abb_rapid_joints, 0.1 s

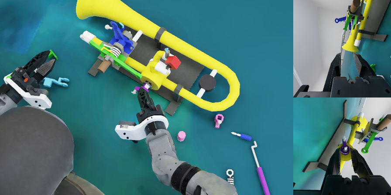R joints -55 -54 90 -17 -33 35 -10, 320 -32 74, 74 59 -33, 9 39 92, 22. L joints 8 78 -27 -23 15 8 37, 290 198 139, 96 -28 0, -6 -20 -98, 29. Camera 6 -175 949, 33 14 -93, 40 -92 0
T_ROB_R: MoveAbsJ [-55.5,-53.6,90.1,-16.7,-33.2,35.0,-10.1], vmax, fine, tool0;
T_ROB_R: g_MoveTo 21.9;
T_ROB_L: MoveAbsJ [7.5,78.0,-27.2,-23.3,14.8,7.7,36.8], vmax, fine, tool0;
T_ROB_L: g_MoveTo 29.4;

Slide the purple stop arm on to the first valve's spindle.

T_ROB_R: MoveAbsJ [-56.2,-53.3,89.2,-15.0,-31.6,33.7,-10.1], vmax, fine, tool0;
T_ROB_R: g_MoveTo 3.8;
T_ROB_L: g_MoveTo 29.5;
